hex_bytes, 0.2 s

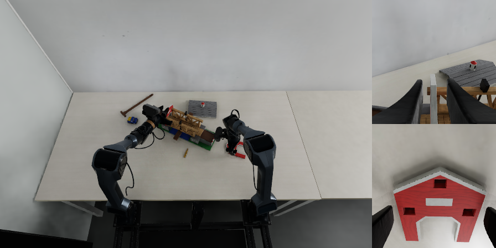R 260 1046 510, 24 97 -9, 35 0 94, 99. L -120 881 639, 43 25 87, 89 0 -45, 25. Camera 1070, -1 85 53, 100 1 0

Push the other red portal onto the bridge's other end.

80A805846800800800001800800800800800800BCB
